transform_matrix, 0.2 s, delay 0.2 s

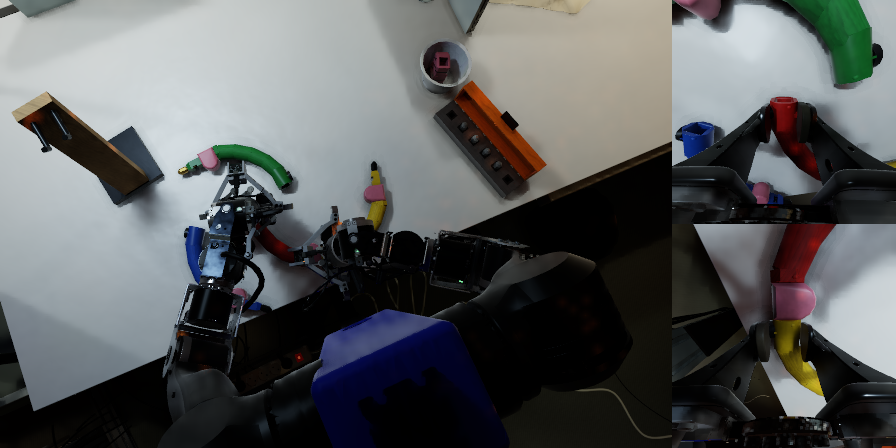R 173 -10 22, 8 24 -97, 96 -28 1, 35. L 320 91 22, 26 -8 -96, -29 -96 0, 30. Camera 93 12 919, 14 -6 -99, -41 -91 0
right matrix: 0.266 0.961 0.078 0.173 0.931 -0.277 0.238 -0.010 0.250 0.009 -0.968 0.022; gripper: 0.035
left matrix: 0.920 -0.292 0.262 0.320 -0.281 -0.956 -0.079 0.091 0.273 -0.001 -0.962 0.022; gripper: 0.030

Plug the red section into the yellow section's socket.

right matrix: 0.267 0.960 0.088 0.175 0.925 -0.281 0.254 -0.004 0.269 0.014 -0.963 0.024; gripper: 0.061
left gripper: 0.000
